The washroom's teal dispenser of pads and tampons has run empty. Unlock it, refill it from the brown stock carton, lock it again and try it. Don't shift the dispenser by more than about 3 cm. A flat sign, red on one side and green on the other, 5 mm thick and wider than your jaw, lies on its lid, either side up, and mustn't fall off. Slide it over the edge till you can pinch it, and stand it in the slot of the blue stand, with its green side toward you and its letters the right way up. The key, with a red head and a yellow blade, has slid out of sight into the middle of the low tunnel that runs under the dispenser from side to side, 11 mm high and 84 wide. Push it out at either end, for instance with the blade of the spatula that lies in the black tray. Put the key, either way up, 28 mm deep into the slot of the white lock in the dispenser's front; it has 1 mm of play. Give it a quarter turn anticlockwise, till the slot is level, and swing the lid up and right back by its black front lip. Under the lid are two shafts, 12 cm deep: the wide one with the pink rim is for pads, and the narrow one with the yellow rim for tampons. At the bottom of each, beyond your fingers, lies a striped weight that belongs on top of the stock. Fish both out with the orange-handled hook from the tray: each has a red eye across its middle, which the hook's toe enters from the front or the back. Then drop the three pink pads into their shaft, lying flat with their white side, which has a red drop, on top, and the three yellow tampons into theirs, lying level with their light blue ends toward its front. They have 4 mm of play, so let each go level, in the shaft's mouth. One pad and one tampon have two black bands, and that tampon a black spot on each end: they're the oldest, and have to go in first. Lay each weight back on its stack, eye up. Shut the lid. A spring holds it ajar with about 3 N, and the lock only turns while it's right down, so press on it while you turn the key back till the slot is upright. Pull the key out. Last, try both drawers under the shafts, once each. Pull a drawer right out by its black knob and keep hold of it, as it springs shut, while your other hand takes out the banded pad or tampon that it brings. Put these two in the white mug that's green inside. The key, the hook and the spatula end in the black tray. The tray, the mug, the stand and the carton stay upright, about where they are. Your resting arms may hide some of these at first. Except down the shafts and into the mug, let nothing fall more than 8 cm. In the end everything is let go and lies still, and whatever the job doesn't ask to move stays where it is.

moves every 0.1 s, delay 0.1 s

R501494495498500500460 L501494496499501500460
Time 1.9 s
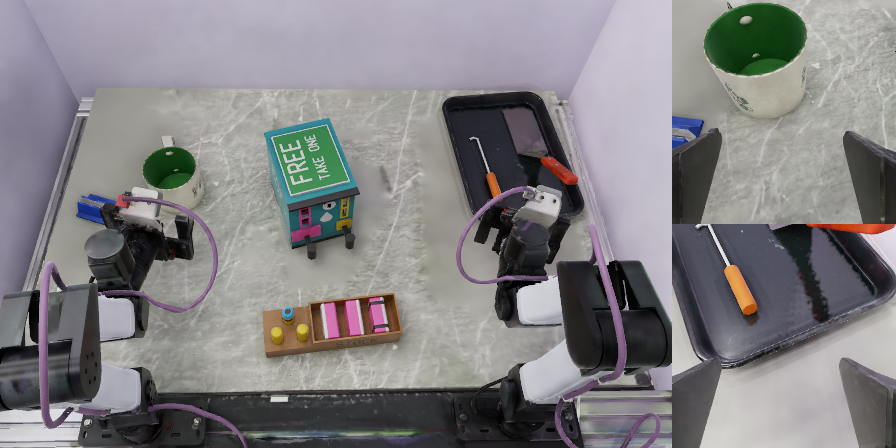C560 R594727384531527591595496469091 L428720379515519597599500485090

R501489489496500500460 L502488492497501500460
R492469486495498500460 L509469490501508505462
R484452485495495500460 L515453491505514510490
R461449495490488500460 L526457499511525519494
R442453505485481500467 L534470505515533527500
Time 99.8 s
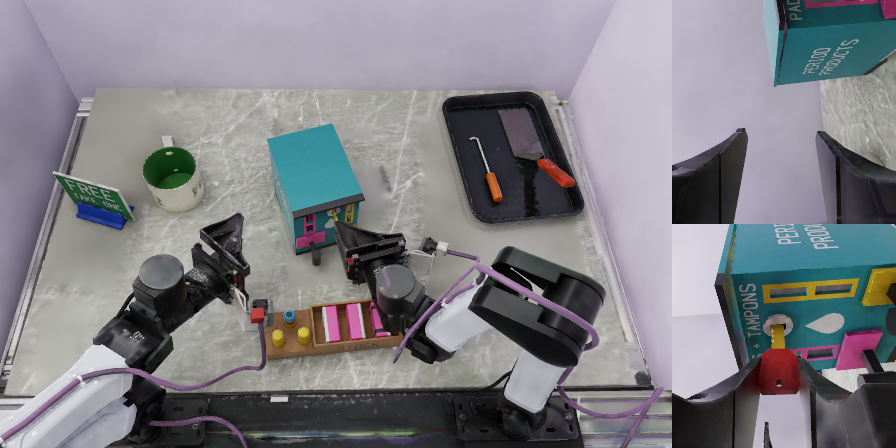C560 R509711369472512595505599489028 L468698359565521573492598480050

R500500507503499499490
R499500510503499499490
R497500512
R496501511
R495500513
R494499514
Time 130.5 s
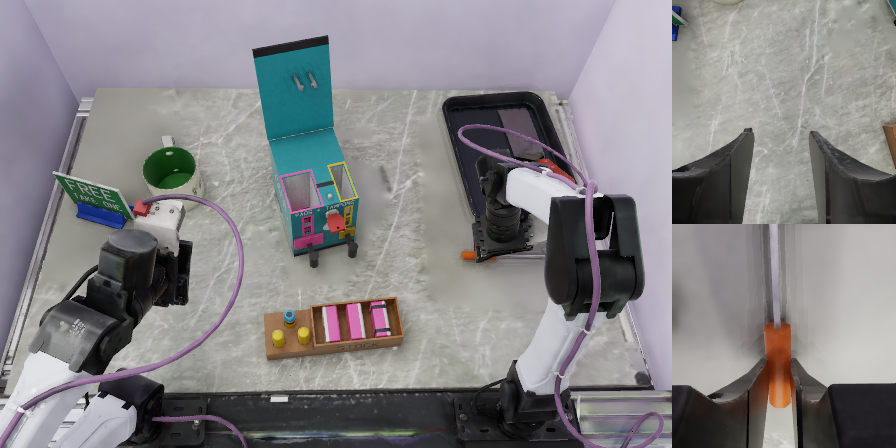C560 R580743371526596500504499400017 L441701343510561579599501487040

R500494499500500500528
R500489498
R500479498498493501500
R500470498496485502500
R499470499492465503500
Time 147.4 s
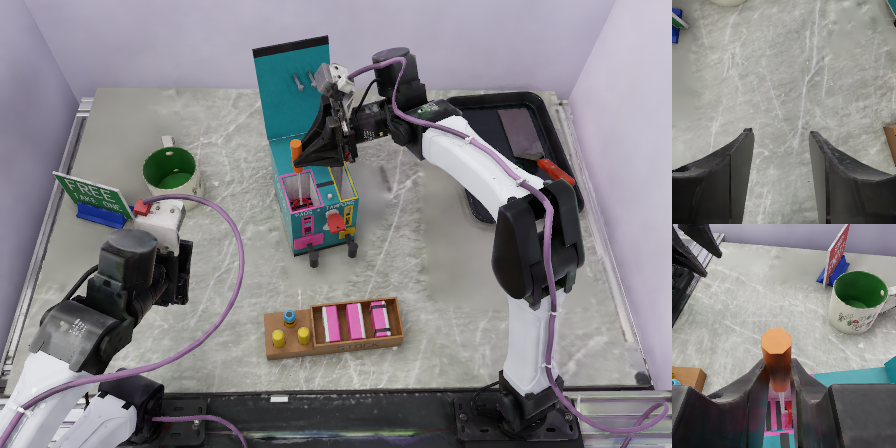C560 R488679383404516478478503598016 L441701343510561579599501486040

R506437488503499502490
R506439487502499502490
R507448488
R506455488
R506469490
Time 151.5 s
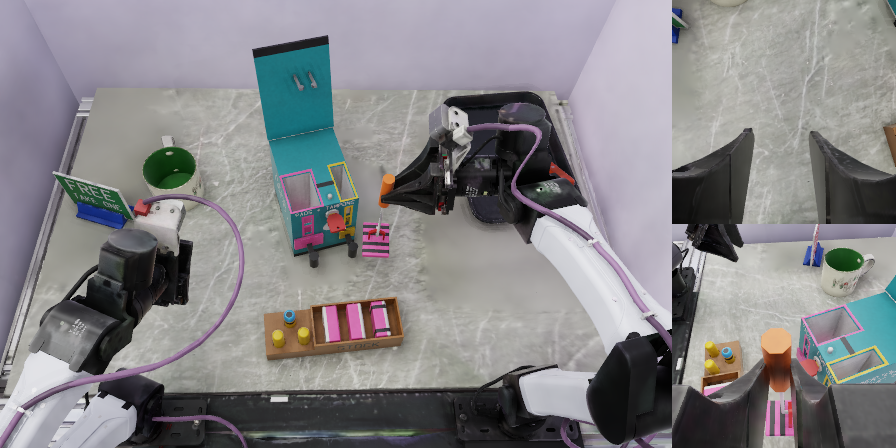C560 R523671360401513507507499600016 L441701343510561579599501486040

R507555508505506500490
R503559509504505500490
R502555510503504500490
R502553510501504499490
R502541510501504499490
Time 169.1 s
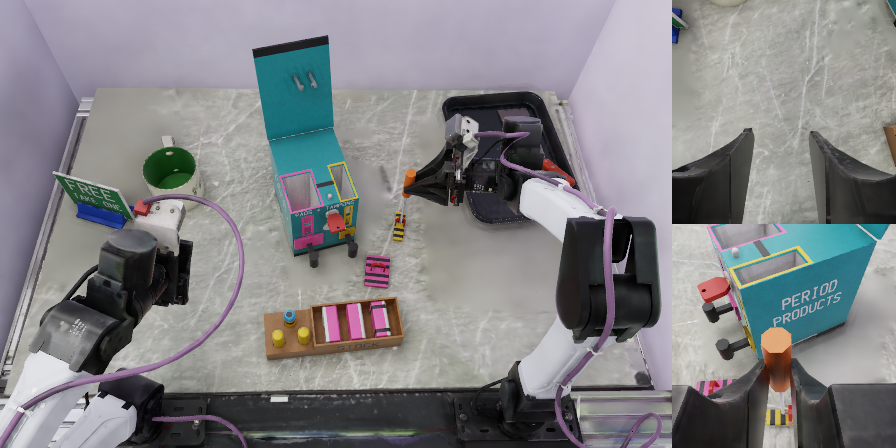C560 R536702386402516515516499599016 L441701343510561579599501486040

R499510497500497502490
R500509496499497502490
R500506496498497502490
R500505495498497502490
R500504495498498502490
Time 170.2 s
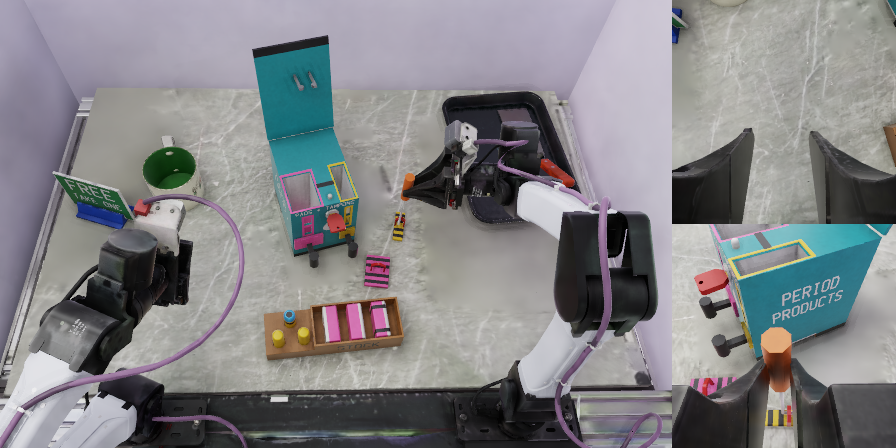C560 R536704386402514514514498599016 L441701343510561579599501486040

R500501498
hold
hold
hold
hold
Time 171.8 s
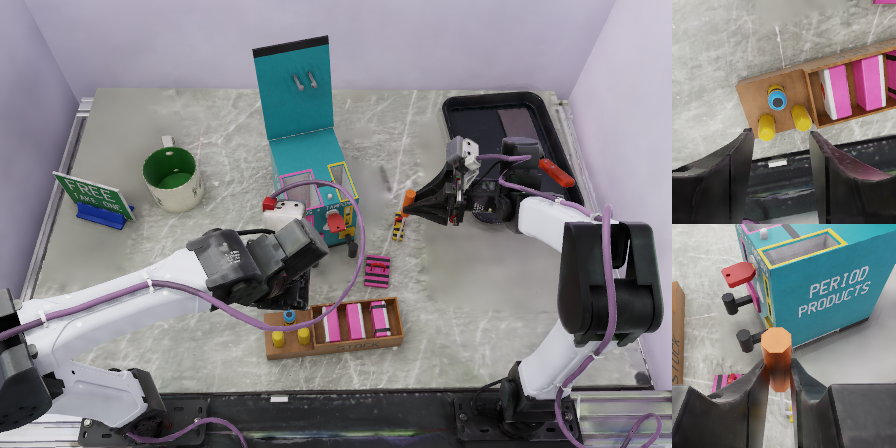C560 R536706379402513512512502599016 L490708335515588545599486494040

R497470498 L572530493483487507500
R499453501501503497490 L566532495486488509500
R502439506501505496490 L562533498488489511500
R516441521497516490490 L545527497491491511500
R529454530492526484490 L530520496494493510500
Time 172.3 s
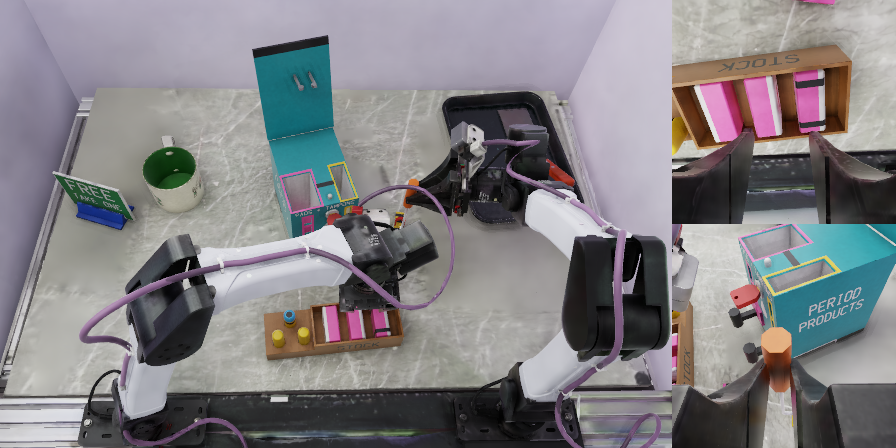C560 R536695380402513513514501599016 L523721337505595530599492507040

R547477540484538480490 L507509493496495508500
R561494548479547477490 L495500493497497507500
R569505551477552477490 L489497493498498506500
R572508552478555478490 L490497494499499505500
R574513553480557480490 L491499494499499504500
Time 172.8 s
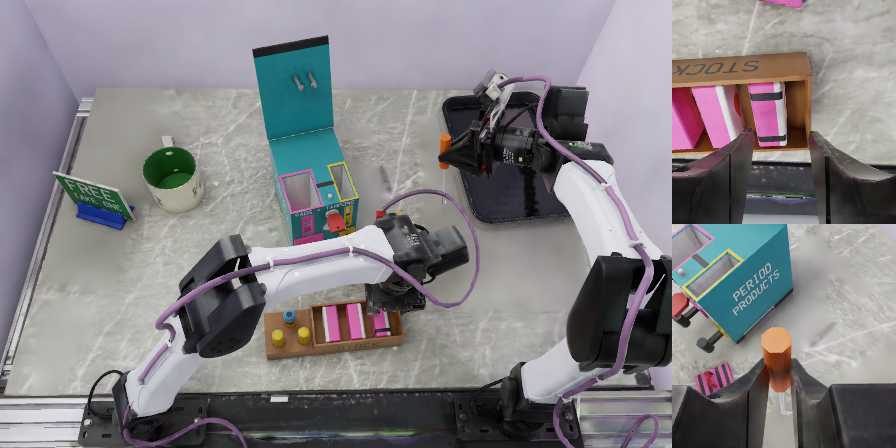C560 R552686395420537547553508584016 L530725337500596527599496511040

R577518554482559481490 L491499495499499504500
R577520553486560482490 L493499495499500504500
R577517554490560482490 L495499496
R566519550491552484490 L497499498
R554520548491543486490
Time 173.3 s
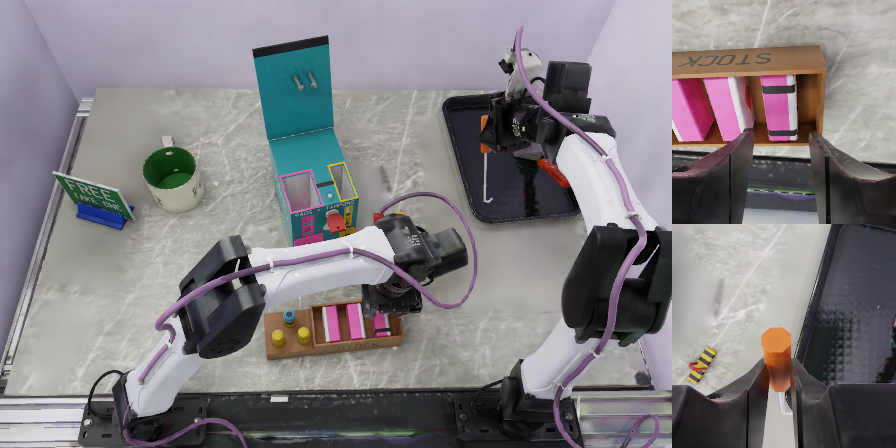C560 R576696412469564570593507535016 L528725335497597526599500512040

R536526542488529489490
R521531536484518492490 L501500502
R511532530482510494490 L501500502
R505531526481506494490 L501500502
R503521517485504495490 L501501502
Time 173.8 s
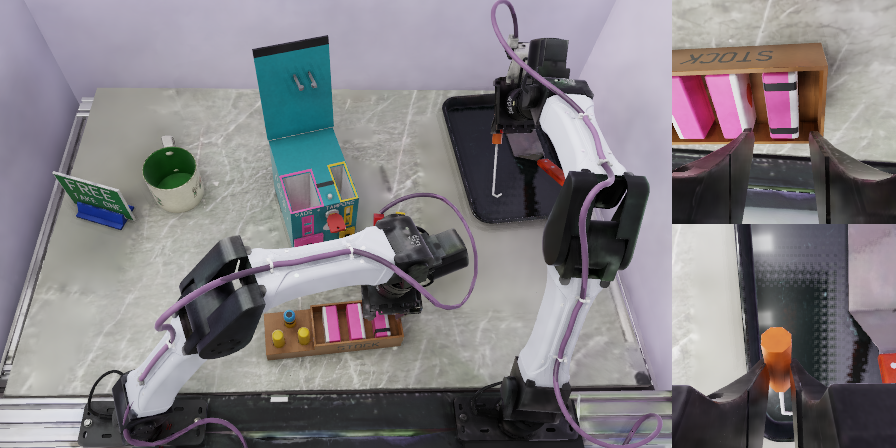C560 R586711429492579561600504508016 L527724335496597525599501512040

R502511510490503495490 L500501502
R502500501494503495490
R502491500499503495490
R502487503501503495490
R502488504502503495490
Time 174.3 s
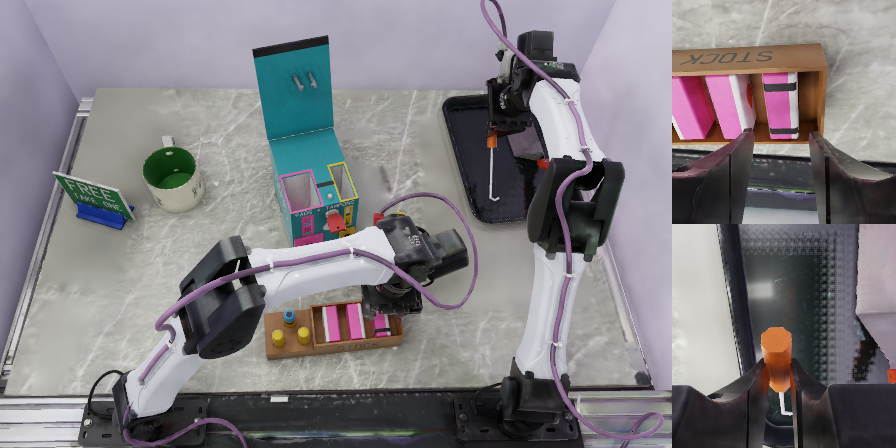C560 R586719431493587549600504507016 L527724335496597526599501512040

R502488505503502495490
R502489506503502495490
R502491505503502496490
R502492505503502497490
R503496503502501498490
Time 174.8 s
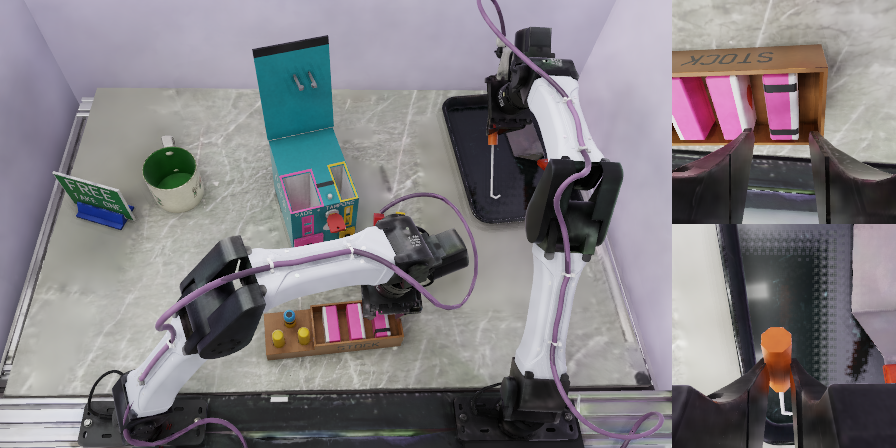C560 R586717432496586550600501506016 L527724335496597526599501512040

R503497502
R501497502
R501497502
R500497502
R500497502
R500497502
R500497502
R500498501
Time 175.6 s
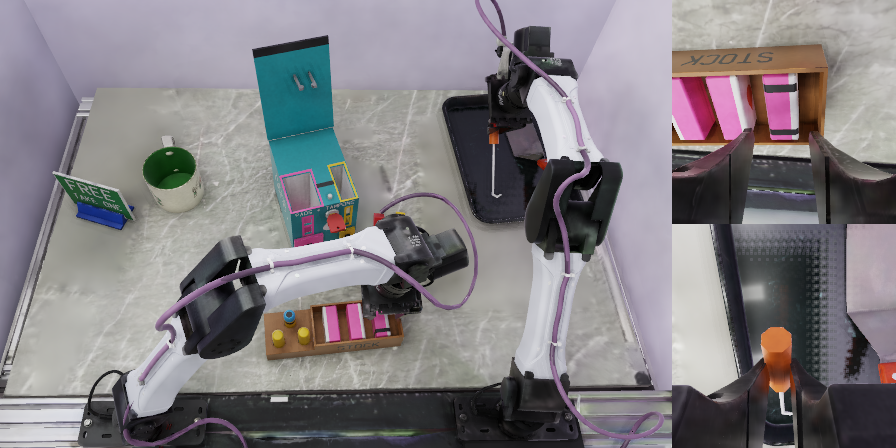C560 R587716432498586551600500505016 L527724335496597526599501512040

R500498501
hold
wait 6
R499501501501500500490 L501503500500499499500
R499503504502500500490 L503506501
R501510505 L502512502501499499500
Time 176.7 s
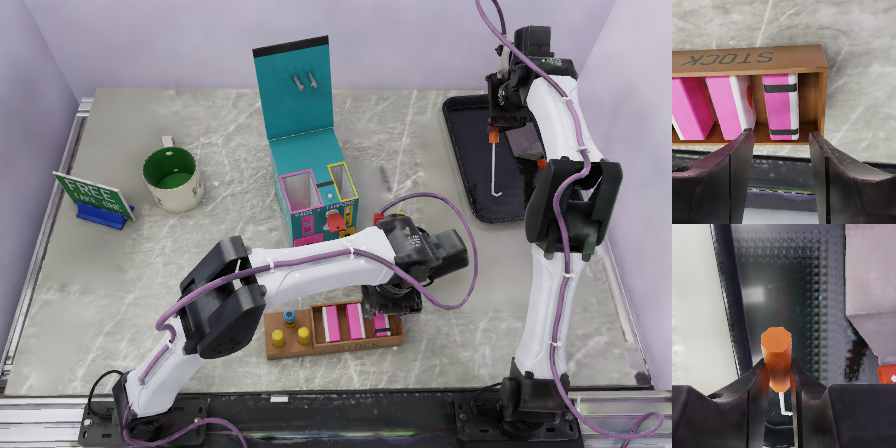C560 R587716433498585552600499505016 L527725335496597526599501512040

R503517503502500501490 L501518502
R503523503 L499523501
R502525503500500501490 L499523502
R499520509 L500521501
R498521514 L500520501
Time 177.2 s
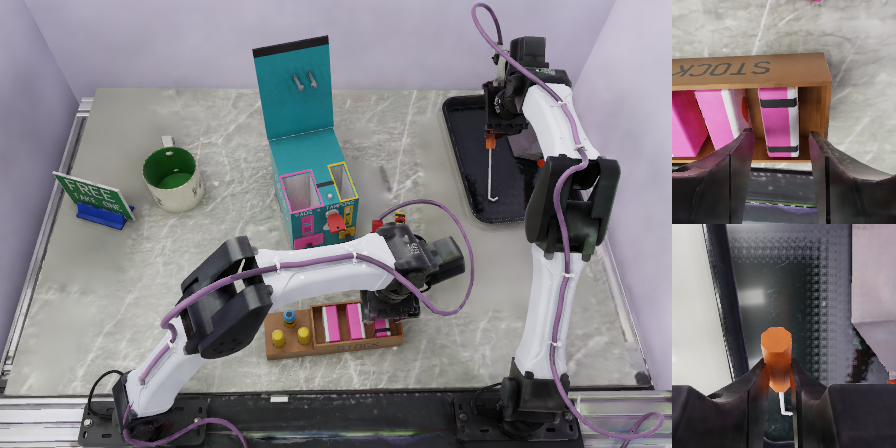C560 R587722434498585553600500505016 L527730335496596526599501512040

R497529513 L500515501500499500500
R497537512 L499512500
R498543512 L500507501
R500546512 L499505500
R500547510497500500490 L498504500
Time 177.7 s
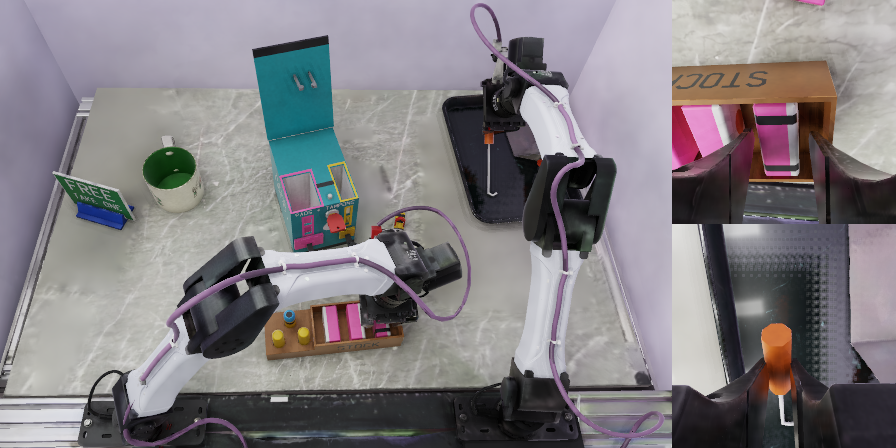C560 R587724438498583556600499505017 L527734335496596526599500512040

R501547506496500500490 L498504500
R500545503495500500490 L498504500
R500544500494500500490 L498503500
R500540497494500500490 L498503500
R500537495493500500490 L498502500
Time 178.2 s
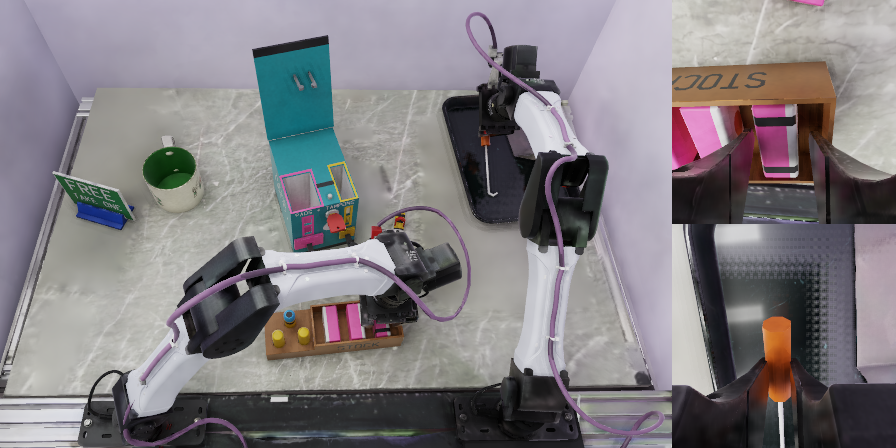C560 R587731442498582558600499505017 L527735335497596526599500512040

R500534494493500500490 L499502500
R500533493493500500490
R499532493493500500490
R500532493493500500490
R499532493493500500490
R499530493494500500490
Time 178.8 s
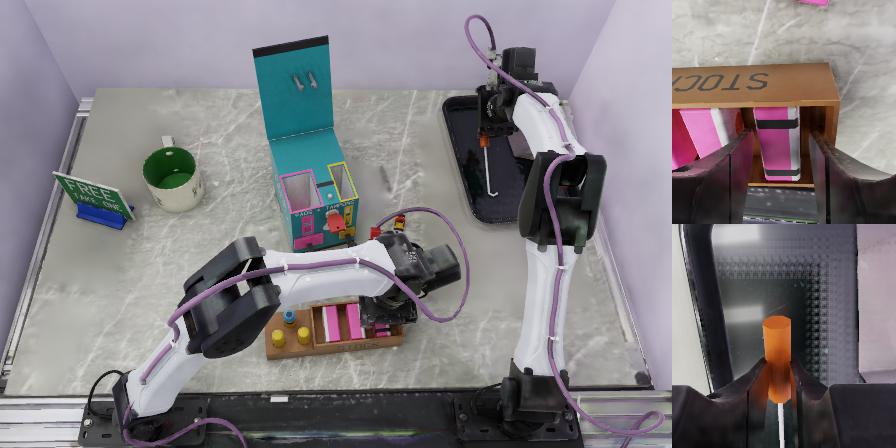C560 R587733442498582557600499505017 L527735335496596526599501512040

R499522493495500500490
R499509495
R499500498
R499497499
R499497499
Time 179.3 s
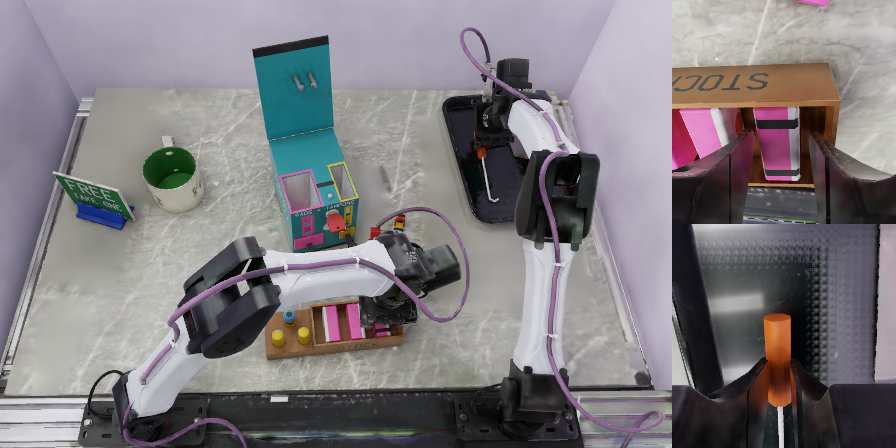C560 R587740441498585553600500505017 L527735335496596526599501512040

R499497499
R499497499
R499495501
R499493502
R499493502
R499493502
R500493502
R499493502
R500493502
R500494502
R500494502
R500494502
R500494502
R500494502
R500494502501500500524
R500494502501500500524
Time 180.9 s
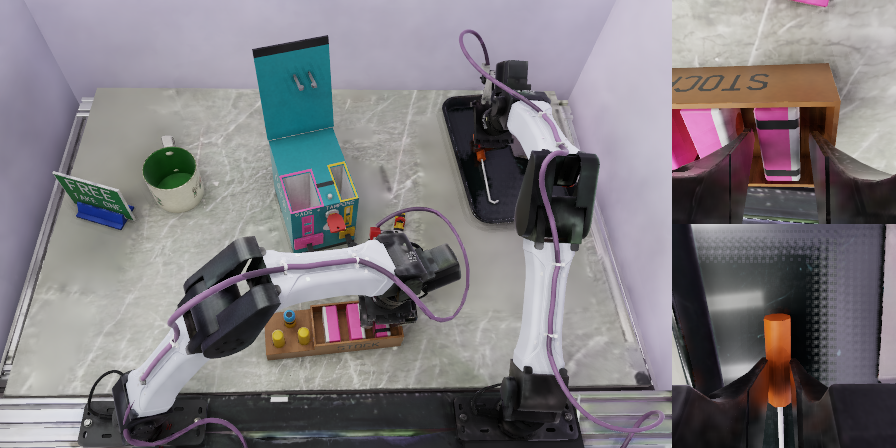C560 R587741440497586552600500505017 L527735335496596526599501513040

R500489501501500500522 L500499500500500500460
R500484500 L500499500500500500460
R498470492500498502500 L500499500500500500473
R497458484499496503500 L500499500500500500476
R490448466496487507540 L500497500500500500476
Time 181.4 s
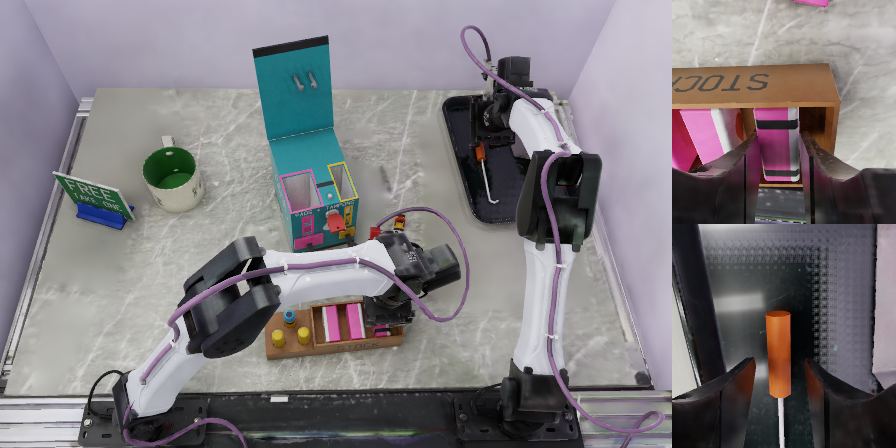C560 R586737440497585553600500506039 L527735335496596526599501513025

R485443451494479511540 L499494500500500500476
R481448433490470514538 L499486500
R478455423488465517511 L499478500
R477462417487464519507 L500466498
R474466414488463521500 L500456497499500500490
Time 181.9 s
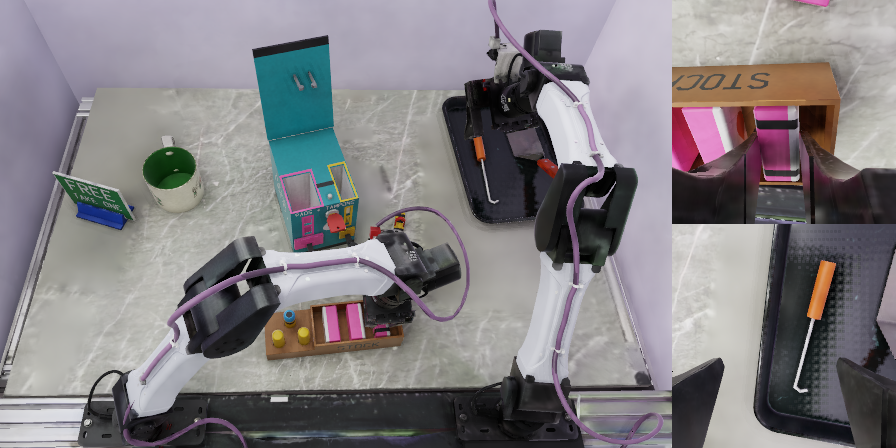C560 R580710424474583550594510532087 L527734335496596526599501513025

R467466413490463524500 L508444498493498490490
R463463414493464527500 L515435498487496480490
R458461416496466530500 L524424508479492461490
R456459418498469532500 L534408519474489444490
R451459420500472534500 L538396531473491431490
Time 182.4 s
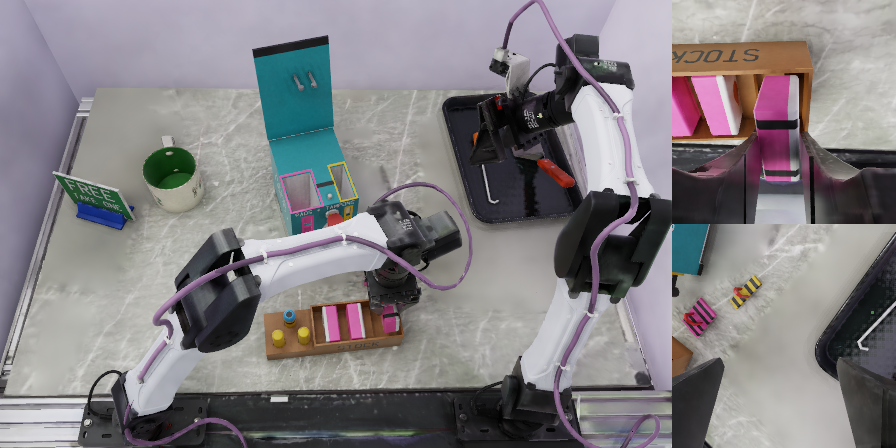C560 R570693397440574530569530566087 L530720338509598515597488520025

R448458423501474536500 L541393536475495424490
R451464430501479534500 L539400535480506421490
R455468438501483532500 L537404533485514420490
R467481456498489524500 L531419530492519428490
R477489471496493517500 L523428529498521436490
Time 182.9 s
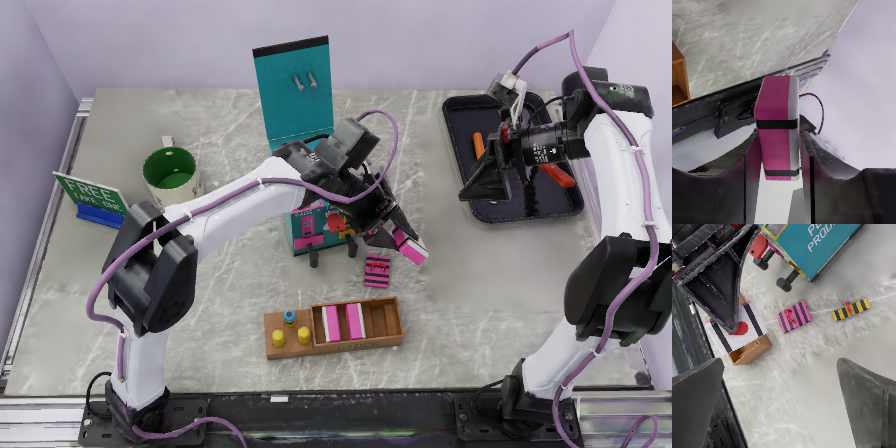C560 R555679372414550515538540584087 L536697359575566499559433545026

R487496487495497511500 L517450517502518455490
R492501493493498509500 L510474507501514472490
R494502496492499508500 L505481495501511484490
R494501497493499507500 L503478491503509488490
R494501497492499507500 L502478490503508491490
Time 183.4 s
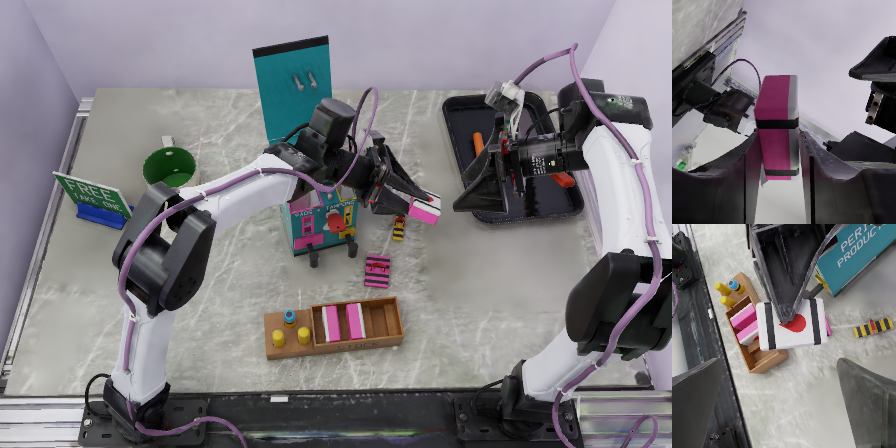C560 R552676367411544513532540586087 L541689369594532491533417544026

R495502497492499507500 L501481490503507492490
R495503497492499506500 L501483490503507493490
R497504499493500504500 L501484491503507493490
R499505500495500502500 L501486491503506494490
R500503500497500501500 L501488493502505496490
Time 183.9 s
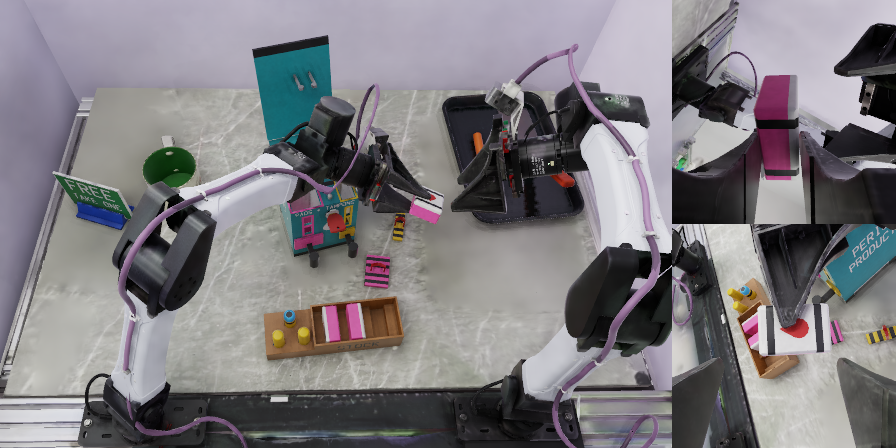C560 R551676366409539510529546584087 L541687368595528488530415542026

L500492496502503497490
L500494498
L500495500
L501496500
L500497501
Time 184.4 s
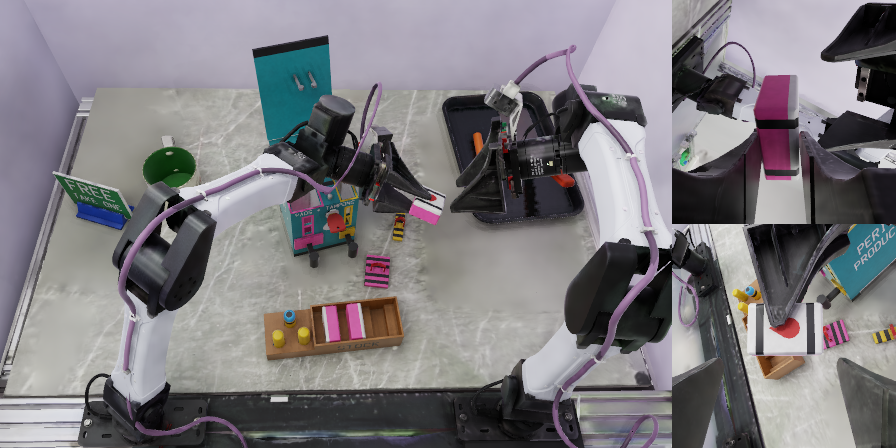C560 R550677366408538509528548583087 L541685366596525485529413541026

L500497501
L500497502
L500497501
L500497501
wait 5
R497504504502501498500
R494507508503501497500
R487511509502501496500
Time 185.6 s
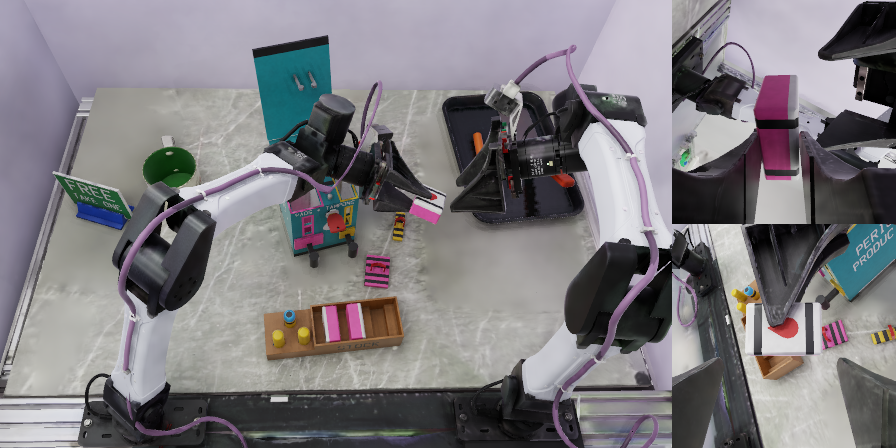C560 R550677367408538509528547583087 L541685367596525485529413540026

R480514506501500496500
R479513502501500496500
R480510500501501497500
R486505499501502497500
R490502498501502498500
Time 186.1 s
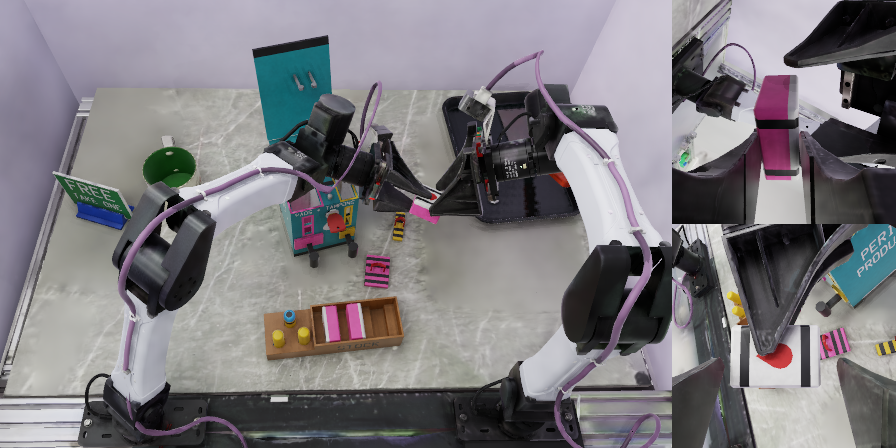C560 R543682368408540506527549583087 L541685367596525486529413541026

R495500499501502498500
R498500500502502498500
R499500499502502498500
R499500498502501497500
R500499498502501497500
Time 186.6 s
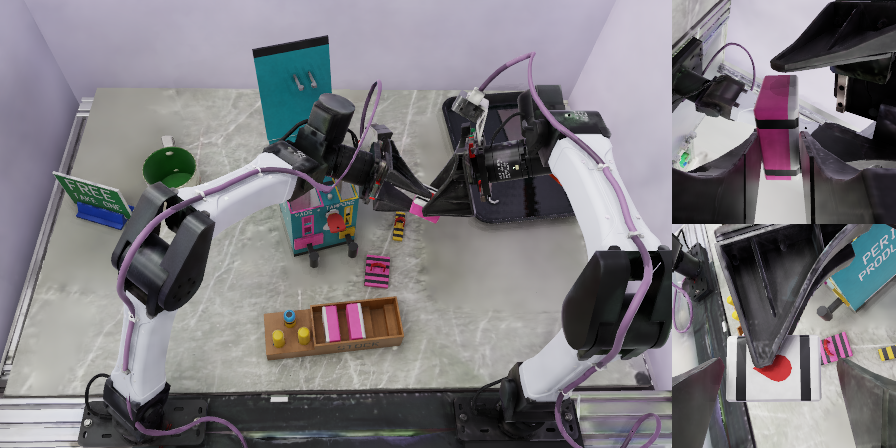C560 R541683368408540507528549583087 L541684367596525486529413540026

R500498498502501497500
R500498499
hold
hold
R500503500
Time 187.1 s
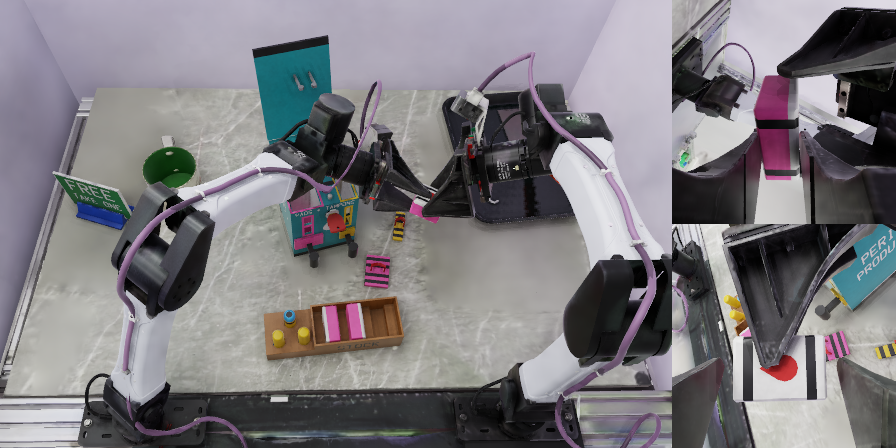C560 R541682367409542509529546584087 L541684367596525486529413540026

R500503500
hold
hold
hold
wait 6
R500500500500500501460
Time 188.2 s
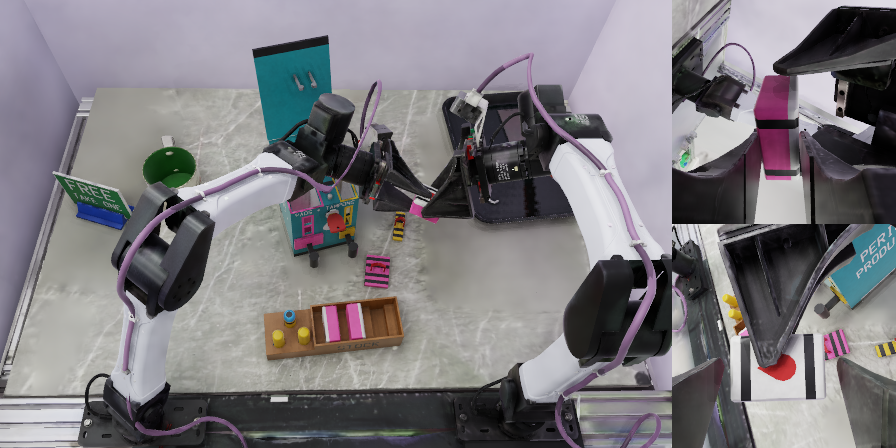C560 R541683367410542509530547583087 L541684367596525486529413540026

R500500500500500501460
R500500500500500501460
R500500500500500501460
R500500500500500500460
R500500500500500500460
